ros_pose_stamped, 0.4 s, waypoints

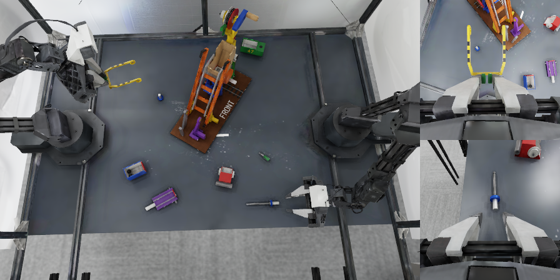R -246 -258 41, -1 80 -59, 100 0 -1, 35. L 68 277 299, 17 -47 -86, -94 -33 0, 18. Camera -319 -13 968, 30 1 -95, -2 -100 -1
right_pose: {position: {x: -0.2457, y: -0.2578, z: 0.0407}, orientation: {x: -0.633, y: -0.629, z: -0.314, w: 0.323}}
right_gripper: {position: 0.0350}
left_pose: {position: {x: 0.0676, y: 0.2768, z: 0.2987}, orientation: {x: 0.788, y: -0.558, z: 0.214, w: 0.150}}
left_gripper: {position: 0.0178}

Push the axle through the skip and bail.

right_pose: {position: {x: -0.2392, y: -0.2214, z: 0.0146}, orientation: {x: -0.629, y: -0.632, z: -0.317, w: 0.324}}
right_gripper: {position: 0.0356}
left_pose: {position: {x: 0.0674, y: 0.2767, z: 0.2989}, orientation: {x: 0.787, y: -0.559, z: 0.213, w: 0.150}}
left_gripper: {position: 0.0000}
